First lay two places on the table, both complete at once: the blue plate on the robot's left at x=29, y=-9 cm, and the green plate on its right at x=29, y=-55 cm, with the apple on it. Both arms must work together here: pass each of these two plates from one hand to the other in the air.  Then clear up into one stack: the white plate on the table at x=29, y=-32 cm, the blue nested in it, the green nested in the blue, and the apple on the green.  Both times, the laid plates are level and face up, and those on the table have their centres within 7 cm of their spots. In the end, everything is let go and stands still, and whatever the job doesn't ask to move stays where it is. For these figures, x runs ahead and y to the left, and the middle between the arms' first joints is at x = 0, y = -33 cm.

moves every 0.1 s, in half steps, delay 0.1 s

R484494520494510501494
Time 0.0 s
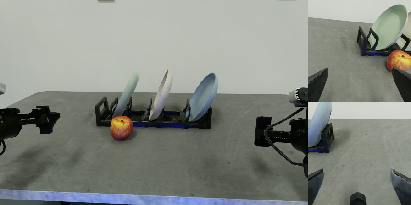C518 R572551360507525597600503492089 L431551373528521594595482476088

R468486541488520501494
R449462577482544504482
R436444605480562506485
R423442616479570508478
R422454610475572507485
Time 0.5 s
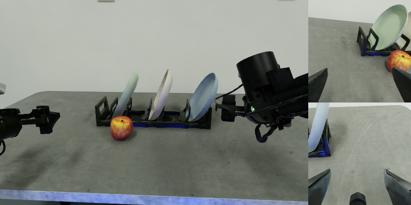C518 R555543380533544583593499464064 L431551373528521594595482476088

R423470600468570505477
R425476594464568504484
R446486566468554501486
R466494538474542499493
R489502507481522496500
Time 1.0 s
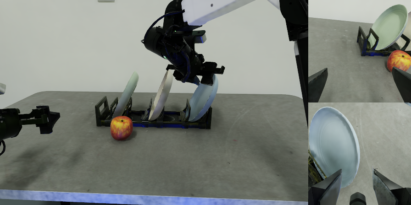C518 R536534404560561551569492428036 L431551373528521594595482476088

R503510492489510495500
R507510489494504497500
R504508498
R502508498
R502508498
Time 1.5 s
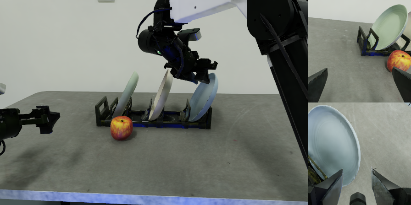C518 R536534403563562546566489425036 L431551373528521594595482476088

R500508498
R500504500
hold
hold
hold
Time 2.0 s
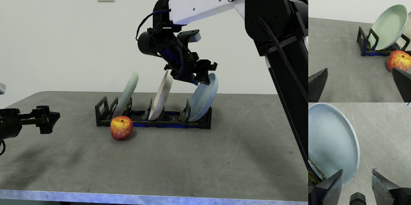C518 R536535403564562545565488425036 L431551373528521594595482476088

R509508505
R517518512
R533530525500500500492
R542534534502500502492
R540534534502498502492
R533530531502498502495
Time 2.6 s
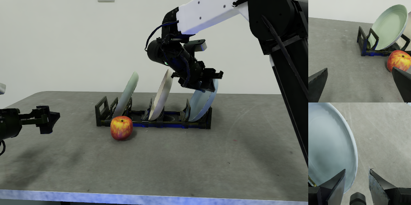C518 R544544407565562543564486425027 L431551373528521594595482476088

R520518522
R514510517
R505502510502498502476
R501496506502498502476
R500494502500498502489
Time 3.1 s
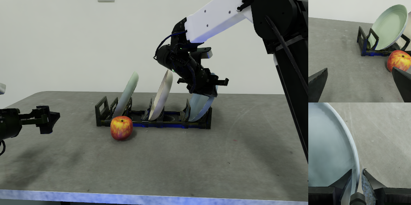C518 R547547410564563544565487425007 L431551373528521594595482476088

R502496502500500500495
R500496502500500500495
R502496502500500500495
R502490500500500496495
R500480500501500490495
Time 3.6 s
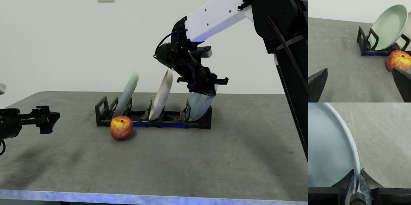C518 R547546411564563545565487425006 L431551373528521594595482476088

R500462502500500482495
R502448500501500474496
R502440500501502472496
R502438500501502474496
R510430497502502482496
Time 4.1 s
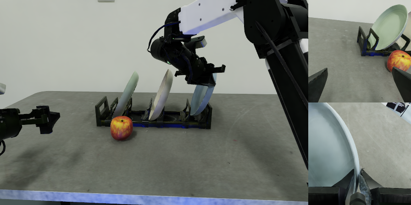C518 R546536411572554544563476426006 L431551373528521594595482476088

R516420496503500488496
R523424472503498506496 L510494501490502497500
R527432443498494518496 L520490502478506496500
R522458399496488543496 L539476504459510492487
R517486370494484557496 L551472507444512487487
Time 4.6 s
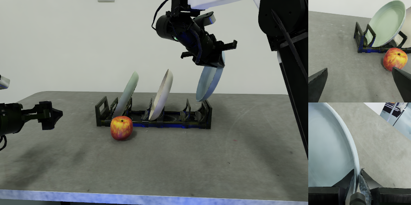C518 R551521400565561545567481428006 L435548373532533589594477475083

R507506363493484567496 L557470506436512486483
R499512369495484567496 L559476502432512485490
R458530402495482569496 L560476498430514485486
R419542432495482569496 L562478496428514485490
R381556459495482571496 L562476496428516485485
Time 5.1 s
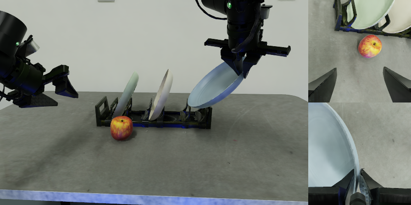C518 R549527371520588544577514438006 L449538375546568558588455483058

R365560471495484571496 L562476494428516485490
R353558478495486573496 L562474492430516485485
R349556481497486573496 L559474490430516487490
R376538486500488560496 L549478487443512490490
R405520493501492546496 L535486487455510492495
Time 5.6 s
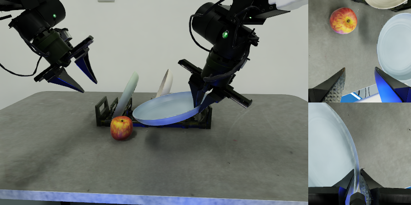C518 R520545362470589535569546444006 L462530377558580512581441500038

R446498503505498528496 L517494488476506496500
R471490507506500516496 L507498491490502497500
R487486507505500508496 L501500494
R490488505505498506496 L504502498
R490488505503498506496 L502504498
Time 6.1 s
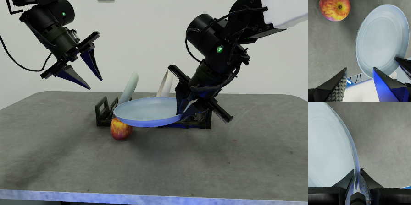C518 R514546362461585536564553444005 L464529376560580504580440504035

R490488505503498506496 L502504498
R494490505
R496494502
R498496502
hold
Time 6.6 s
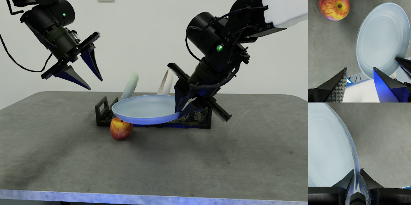C518 R513545363459584536563555445005 L464529376560580503579440505035

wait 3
L508516501498502498500
L517530504498502496500
L533552509497500492494
L544566514497498490494
L548564513499498492492
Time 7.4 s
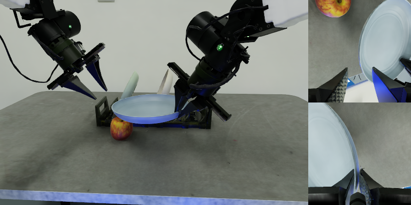C518 R513545363459584536563555445005 L469539375563578499578437507030

L544552514501498494495
L533532513504498496495
L523520510
L511508507504498500476
L503502508502498500478
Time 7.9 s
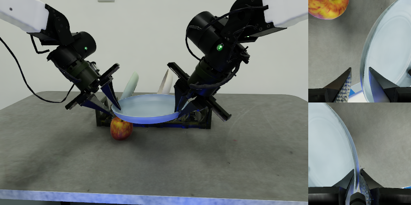C518 R513545363459584536563555445005 L476547376565576498576435508011

L499500508502498502490
L497502508502500502495
L497502506504500502495
L497500506504500502495
R500500500500502500524 L497500506
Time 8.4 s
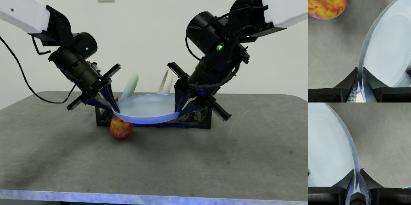C518 R513545363459584536564555446006 L477547376565576498576435508006

R500500498500502500524 L496502504
R502500498500500500517
R504504498 L506496499
R504506498 L506496499
R502504498 L506496497
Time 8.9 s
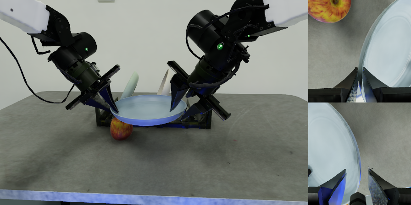C518 R513544363458583537563556446028 L476548377564577500577436507006

R502504498 L504496498
R507490493 L502498498
R513478487
R525460488500494500500 L478502500500498500495
R533452489500488500500 L454506501
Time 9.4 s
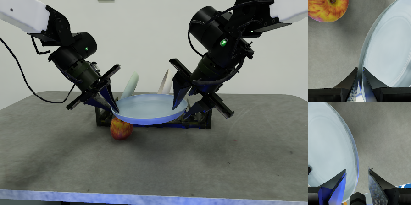C518 R515541362458583536563556446028 L475548377565576500576435507006

R536466502502474502500 L408516501500496504495
R533482513502462502500 L375522500501496506495
R530494523502452502505 L357524498501496508495
R529494525502448504505 L357522494503498506495
R527494526503448506505 L361524492502498504495
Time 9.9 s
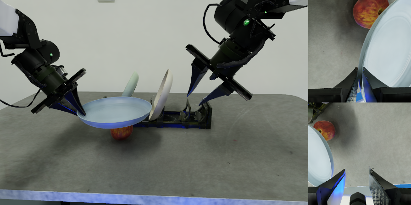C518 R525536367449582525573557463032 L446552379561579506578438512006

R526492524505448506500 L364528491500500504495
R520494516505458506500 L383544497
R513496509503468506500 L396558502500504502495
R504496502502482504500 L422566504
R498496498502490502500 L440564506
